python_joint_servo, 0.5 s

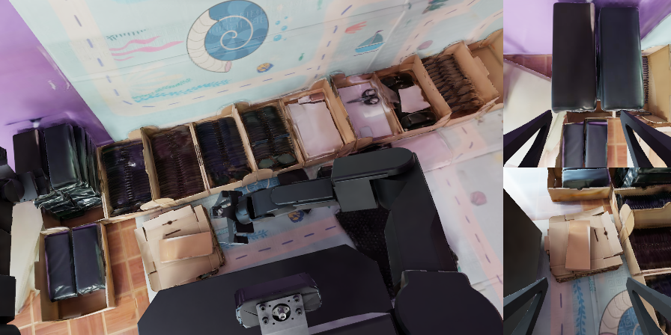R joints -52 21 104 -84 -49 8 17, 332 62 185, 5 71 -70, 100 -6 1, 99. L joints 39 -55 -42 60 66 -2 -49, 526 520 286, 49 2 -87, 5 -100 1, 85. Camera 96 30 1182, 35 -9 -93, -24 -97 0
right.servo_j([-0.916, 0.374, 1.820, -1.474, -0.849, 0.145, 0.294])
right.gripper.move(0.099)
left.servo_j([0.682, -0.956, -0.742, 1.045, 1.145, -0.027, -0.861])
left.gripper.move(0.085)

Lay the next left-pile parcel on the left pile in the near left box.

right.gripper.move(0.100)
left.servo_j([0.790, -0.900, -0.748, 0.887, 1.102, -0.092, -0.878])
left.gripper.move(0.090)
